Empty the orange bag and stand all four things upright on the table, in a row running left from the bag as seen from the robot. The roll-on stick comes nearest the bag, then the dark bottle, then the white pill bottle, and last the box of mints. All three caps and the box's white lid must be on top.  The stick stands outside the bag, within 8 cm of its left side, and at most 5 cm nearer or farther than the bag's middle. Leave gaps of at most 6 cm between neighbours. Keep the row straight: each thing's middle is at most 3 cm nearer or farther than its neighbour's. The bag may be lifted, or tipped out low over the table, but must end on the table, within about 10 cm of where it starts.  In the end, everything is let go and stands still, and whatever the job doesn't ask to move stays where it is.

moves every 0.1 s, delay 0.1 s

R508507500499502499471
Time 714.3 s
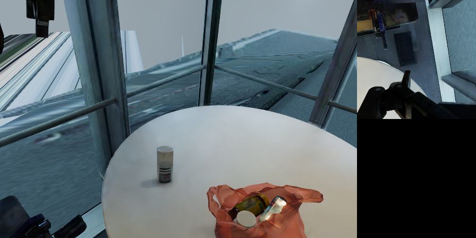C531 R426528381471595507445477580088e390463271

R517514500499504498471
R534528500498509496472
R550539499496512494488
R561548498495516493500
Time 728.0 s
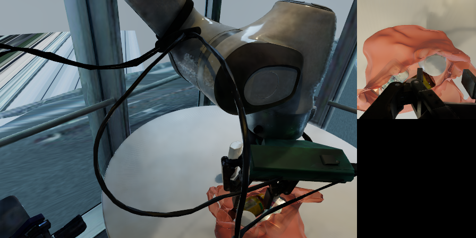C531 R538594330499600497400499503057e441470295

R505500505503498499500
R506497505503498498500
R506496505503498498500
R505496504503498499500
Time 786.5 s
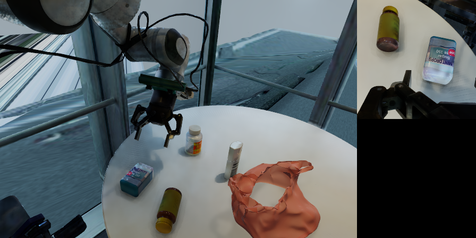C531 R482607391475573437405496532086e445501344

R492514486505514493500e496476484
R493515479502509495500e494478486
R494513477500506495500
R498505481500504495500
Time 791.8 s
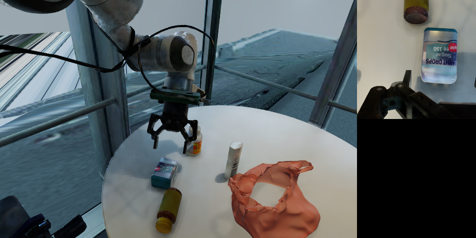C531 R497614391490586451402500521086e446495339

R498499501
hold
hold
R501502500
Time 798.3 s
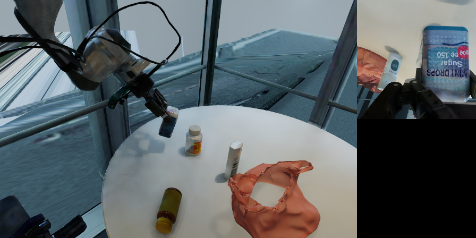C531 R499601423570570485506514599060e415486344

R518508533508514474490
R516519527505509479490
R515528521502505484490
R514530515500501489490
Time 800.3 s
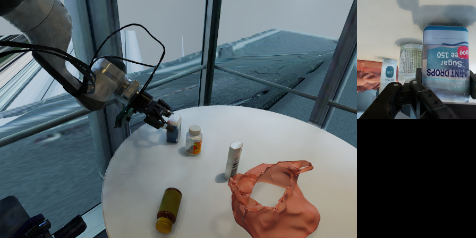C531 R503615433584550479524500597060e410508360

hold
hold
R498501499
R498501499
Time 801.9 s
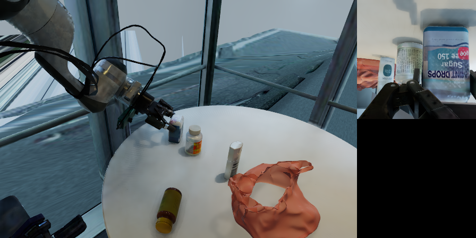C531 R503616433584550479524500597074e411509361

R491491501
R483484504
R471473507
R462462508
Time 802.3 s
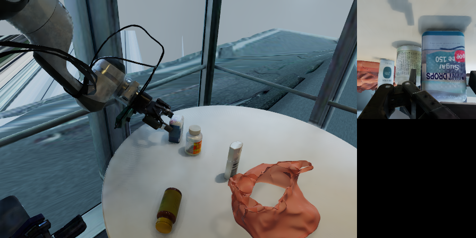C531 R501615435584551480524499597073e409507360

R461443505
R464430501498501501500
R473436482496508514500
R481448463495515526500
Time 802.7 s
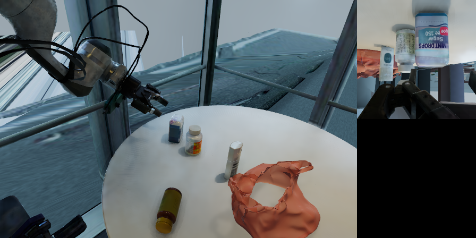C531 R491600439584550480525498597073e407501357

R491472446495521538500
R498492437497524545500
R502507433503524549500
R502514432507525549500
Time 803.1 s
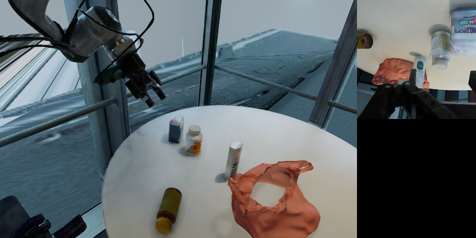C531 R488591424556574462544512589073e413490348

R499515431514525548500
R494514432518525546500
R491511432524526542500
R491510433529527539500
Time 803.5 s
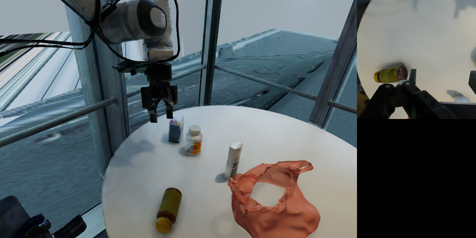C531 R491596403503593464559527576073e428482336

R492509432534530532500
R493508430536533527500
R494508429538536519500
R495507428538538513500
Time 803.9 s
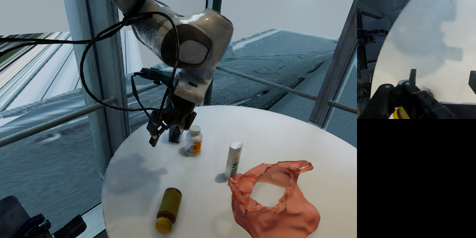C531 R492600382463593501573528563073e435475319

R497505430536539505500
R498504431533540501500
R500502437528539497500
R502501441524538494500
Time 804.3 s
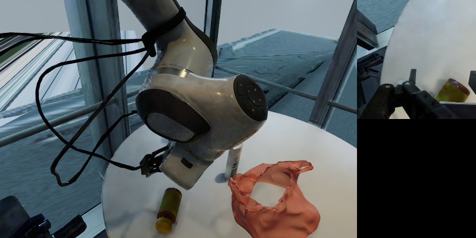C531 R493604360465580548591517537073e434468303

R504499448519536491500
R506498452515534490500
R507498459511531490500
R509498464509528490500
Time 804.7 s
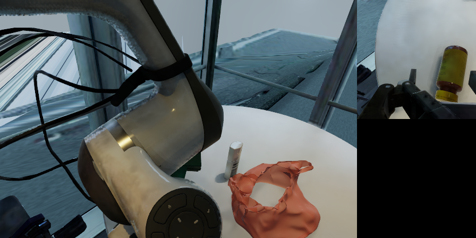C531 R493607343492570571600508503073e430465294

R511504483506521491500
R513510498505515493500
R513512509502509495500
R514515514501505496500
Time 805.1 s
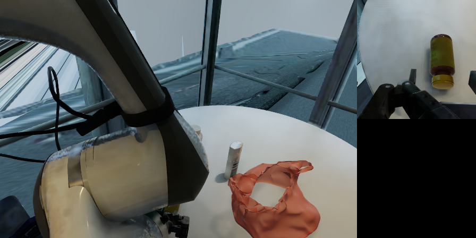C531 R494609338512565575598503482073e428464291

R512514512499502497500
R513511508499501497500
R514507504499501497500
R515504502499502496500
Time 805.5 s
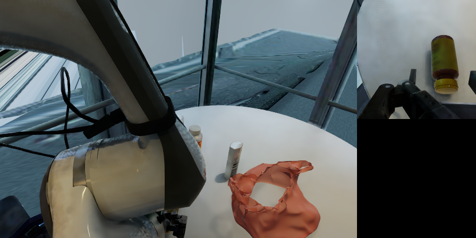C531 R493612341513564575598503481073e431465293

R514503501500502496500
R513503501500502496500
R511503501
R508503500
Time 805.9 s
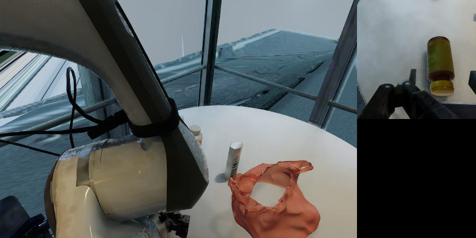C531 R495612341515564575598501479073e432466294

R505503499
R502501498
hold
hold
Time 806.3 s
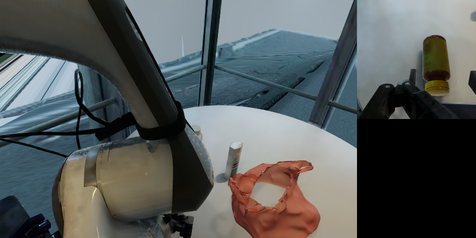C531 R497613341516564575598500479073e433466295

R499498500
R498498501
R498498501
R498498501
R498498501
R498498501
R498498501
R498498501
R498498501
R498498501
R498498501
R499498500
R499498500
R500498500
R500498500
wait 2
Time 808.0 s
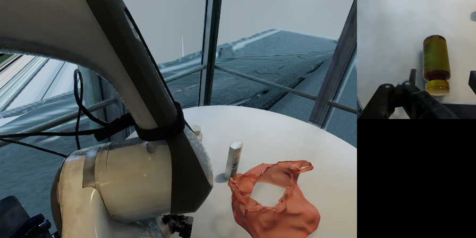C531 R497613341516564575598500479073e433466295

hold
hold
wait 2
R501509502
R502517505
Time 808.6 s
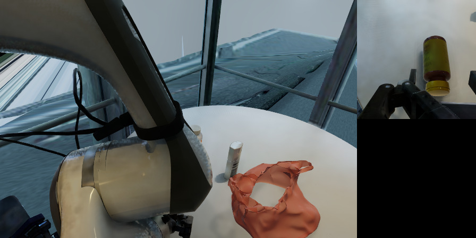C531 R497613341516564575598500479073e433466295

R503525509
R503534512
R505537516
R508538519498498502500
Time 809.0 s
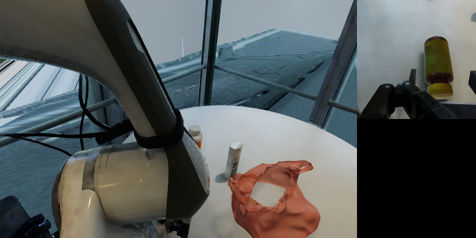C531 R496615343518563576597499478073e435468297

R510534520498498502500
R510530519498498502500
R508524513
R506518507
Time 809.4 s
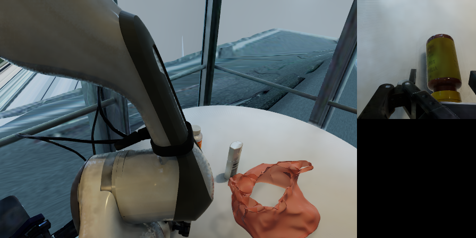C531 R497621348517563576598500478073e441471302

R505514503
R504512501
R504511501
R503511501
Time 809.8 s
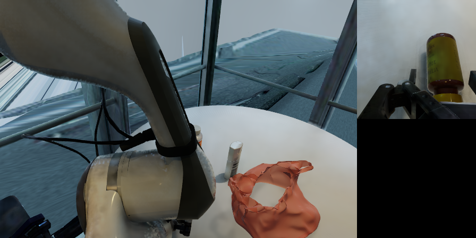C531 R498623349516564575598500479073e443473304

R503510501
R502509501
R502506501499500500460
R501504500499500500460
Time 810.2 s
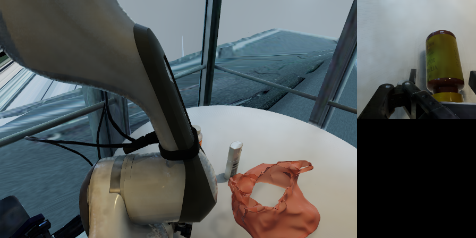C531 R498625349516564575598500479072e444474305

R500503500500500500460
R500502500500500500460
R500502500500500500460
R500502499500500500460
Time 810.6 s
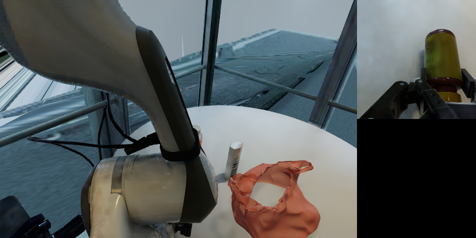C531 R498625350516564575598500479049e445474305

R500502499500500500460
R500502499
R500502499
R500502499
R500502499
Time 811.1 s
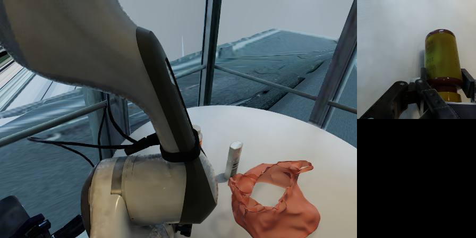C531 R498625350516564575598500479049e445474305

R500502499
R500490498
R499479497
R500461497498499500490
R500443496498498499490
R502435504495492493490
R504433511492487488490
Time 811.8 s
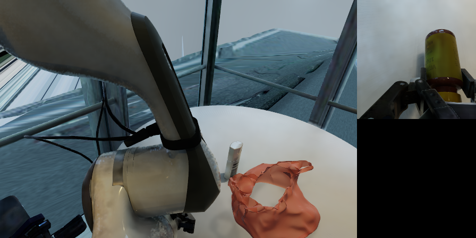C531 R501619349515566574598497482049e440471303

R504447519488480482490
R505462524485476479490
R508476528482472476490
R514484528481470474490
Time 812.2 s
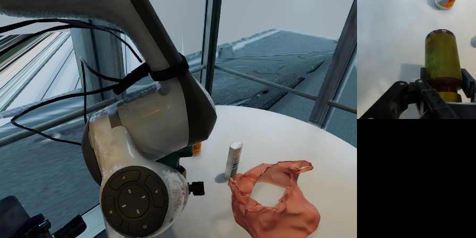C531 R503608355514571569598480501049e430466300

R519487528480470473490
R523489528481470473490
R525491527480470473490
R526492528480470473490
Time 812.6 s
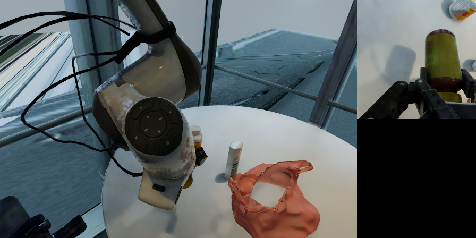C531 R506605365514580559584459536049e428466304

R527492528480471473490
R528491529481471472490
R529490529481471472490
R529489530481470472490
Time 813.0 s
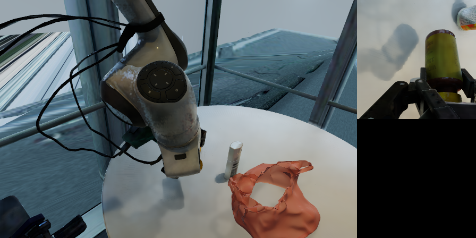C531 R512605373520586547556450567049e430469311

R530488530481470472490
R530487531482470472490
R531486532482471471490
R531486532482471471490
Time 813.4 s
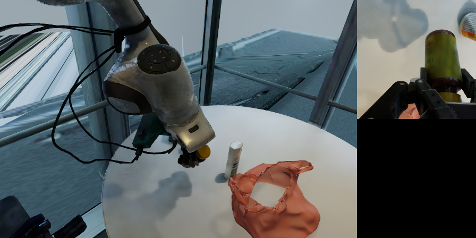C531 R518605382529588538518456588049e431472319

R531485533483471471490
R530485533483471472490
R530485531484473473490
R530485530485474475490
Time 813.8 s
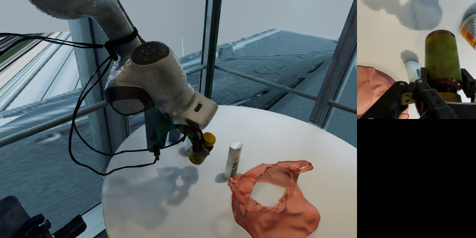C531 R523605391541585532480474594049e432477327

R528488527487477477490
R526492525489479479490
R522502518493485484490
R517512514496490488490
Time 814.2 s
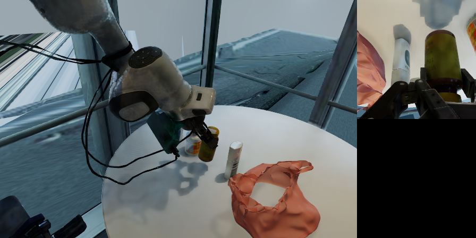C531 R528606398551580531455494589049e434483333

R514514509499495493490
R514511507501497495490
R514502507502498496490
R513494508503499496490
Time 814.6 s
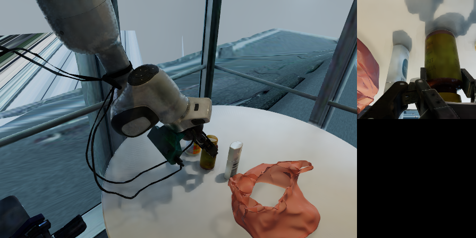C531 R530615399554579530450501586049e439488337

R510494507503499498490
R508496506503499499490
R507498505503499499490
R507500505503499499490
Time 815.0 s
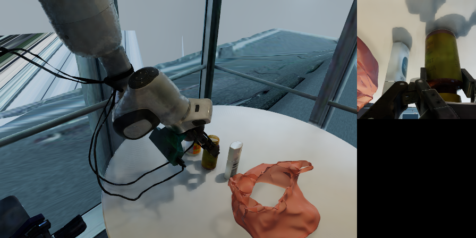C531 R531615400555578531449502586049e441490337

R507500504503500499490
R506500504
R506500504
R506500504
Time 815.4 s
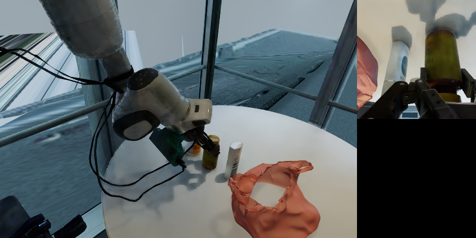C531 R531615400555577531449502586049e441490337

R506499504
R506499504
R506499504
R506499504
R503499502
R500499500
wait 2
R500498500502500501514
R500498500502500501514
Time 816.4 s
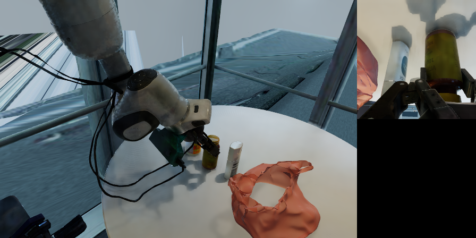C531 R531615400556577531449502586049e442490337

R500498500502500501514
R500497500503500501509
R496484498503500500500
R490473494
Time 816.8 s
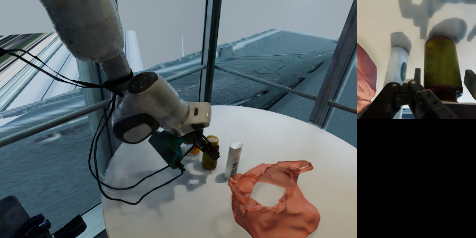C531 R530617400555578531449502586063e442491337

R481459488
R471447486
R468431484501500501500
R467419483500500502500
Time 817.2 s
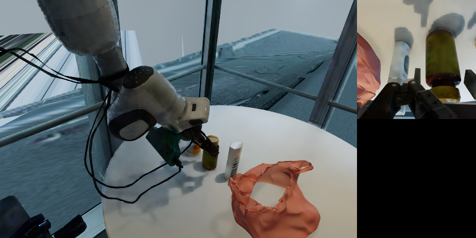C531 R528611398556577532449501586063e439486334

R471436485497499506525
R474449492497498508525e423470490
R477456496498498509524e431480492
R482462495496500511511e438486493
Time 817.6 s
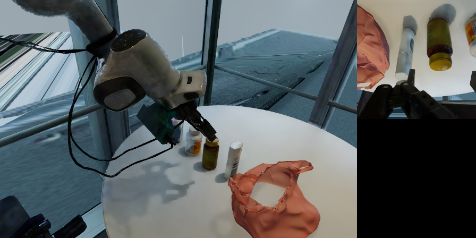C531 R523594394552580530449501586082e421475330

R484461494495501511500e446488490
R485460493492501515500e456490488
R487461493490501517500
R490465495491501516500
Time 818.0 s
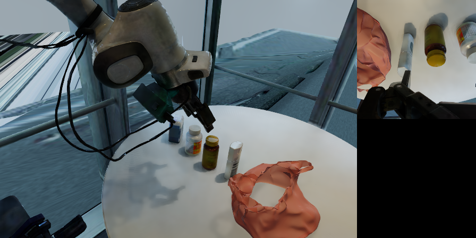C531 R518585391540588524448500585088e407472328

R495467499492501514500
R497472501493501511500
R498476503494501509500
R498482505496501505500
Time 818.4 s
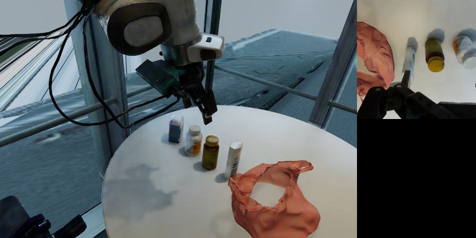C531 R516579388525596516448499586088e404471326

R499486506
R501489506
R501490505
R501490506
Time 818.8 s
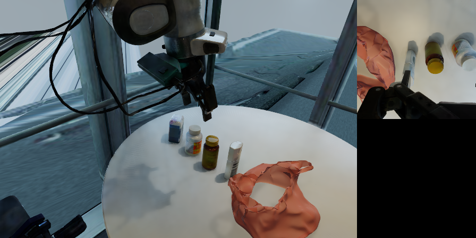C531 R515577388522597513449500586088e404471327

R501489506
R501490506
R500493504
R499497503
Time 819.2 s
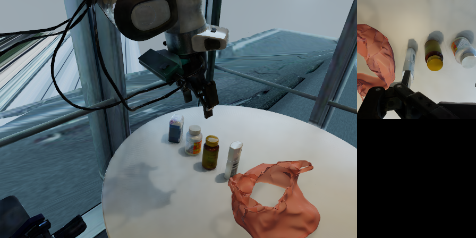C531 R516575389522597513449500586088e404471327

R498500501
R497501500
R498501500
R499501499
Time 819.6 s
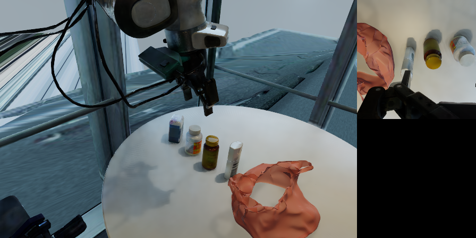C531 R516574390522597513449500586088e403471327

R499502498
R500502498
R499502498
hold
hold
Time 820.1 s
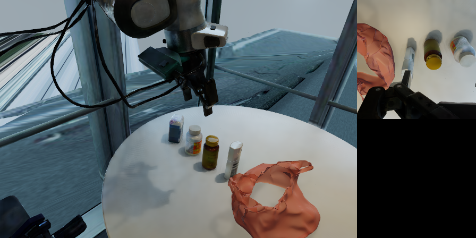C531 R516574389522597513449500586088e403471327

hold
hold
hold
hold
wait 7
